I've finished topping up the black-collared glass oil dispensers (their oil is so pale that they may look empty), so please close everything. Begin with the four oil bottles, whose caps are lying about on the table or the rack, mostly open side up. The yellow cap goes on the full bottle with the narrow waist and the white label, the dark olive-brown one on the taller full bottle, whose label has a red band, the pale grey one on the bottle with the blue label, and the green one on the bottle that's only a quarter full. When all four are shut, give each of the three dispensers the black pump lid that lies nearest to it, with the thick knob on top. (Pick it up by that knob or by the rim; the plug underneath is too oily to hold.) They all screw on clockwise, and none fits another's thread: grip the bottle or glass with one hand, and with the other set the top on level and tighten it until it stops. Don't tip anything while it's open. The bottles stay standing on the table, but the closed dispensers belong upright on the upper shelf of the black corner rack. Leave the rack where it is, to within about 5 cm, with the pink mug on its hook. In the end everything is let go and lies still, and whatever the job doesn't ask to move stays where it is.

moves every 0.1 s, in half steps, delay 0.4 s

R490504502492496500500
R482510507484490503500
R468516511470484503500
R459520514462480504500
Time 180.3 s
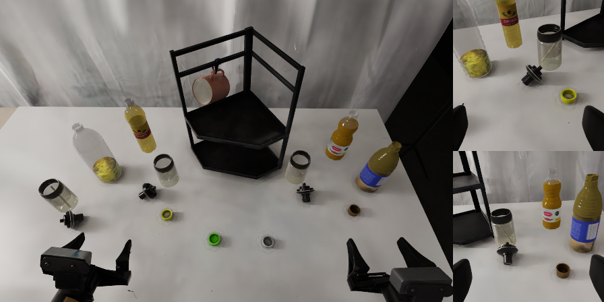C552 R573634297497521598600501503100 L430642302505539592598514488100

R453524516456480504500
R449526518456480504500
R445528518454482502491
R441530521454482502491
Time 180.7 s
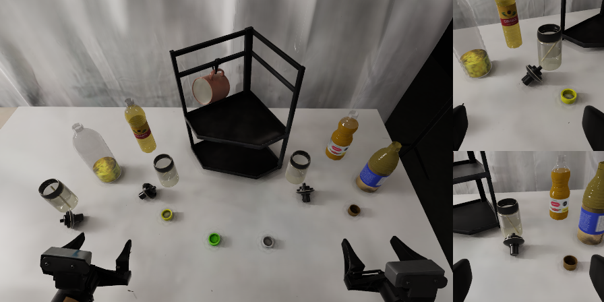C552 R570636298491531595600502508100 L430642302505539592598514488100

R433532519452486498480
R431534519454488494484
R429536519456494492478
R429536519459496488485
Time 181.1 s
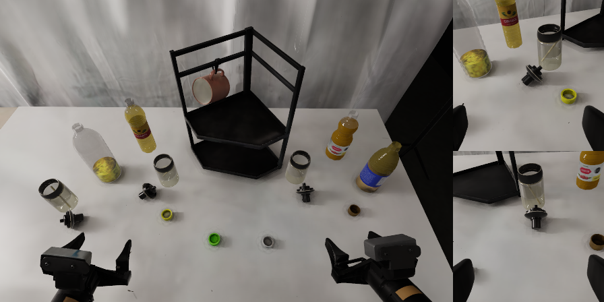C552 R561641300480554582598508519094 L430642302505539592598514488100

R429540517463500488481
R431542515469502485488
R431542513473506483494
R431538513475508483500
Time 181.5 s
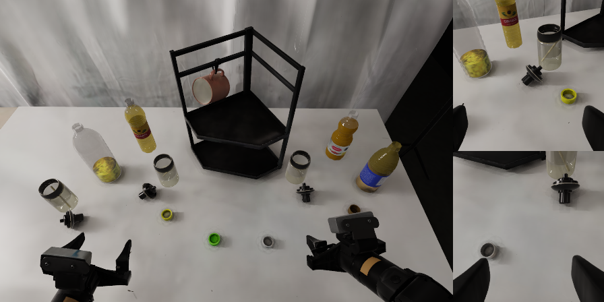C552 R549647303475573563596512524067 L430642302505539592598514488100

R454526508485506487500
R460524506489506488500
R464526506491506486500
R462528506491506486500
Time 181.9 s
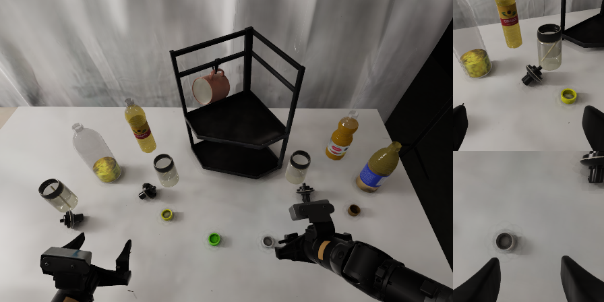C552 R537654305482586548597508522052 L430642302505539592598514488100

R476520505496504490500
R488520505498504492500
R494524506498502494500
R496524508498502494500
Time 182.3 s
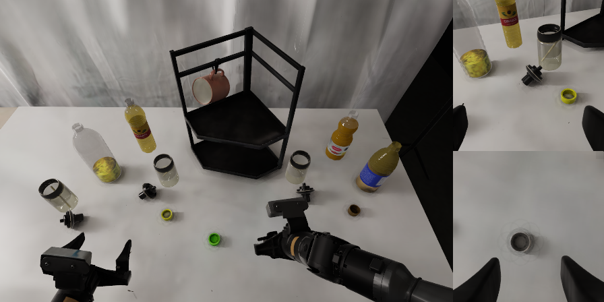C552 R529658306488590542598504519052 L430642302505539592598514488100

R494522508
R490518508
R488518509
R490518508
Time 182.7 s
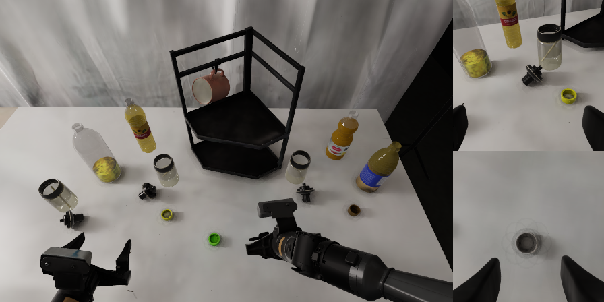C552 R527662306492591540598501517052 L430642302505539592598514488100

R490518506
R494512504
R496508502
R498506502
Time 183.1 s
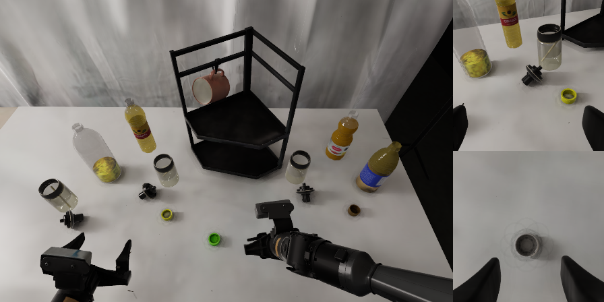C552 R526665307493591540599500517052 L430642302505539592598514488100

R498506500
R498506500
R498504500
hold
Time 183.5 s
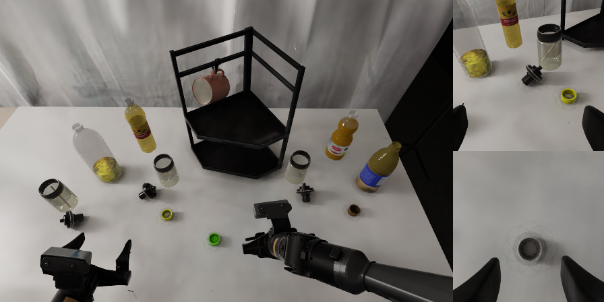C552 R525666307493591540599500517052 L430642302505539592598514488100

hold
hold
hold
hold
R498514506500502498500
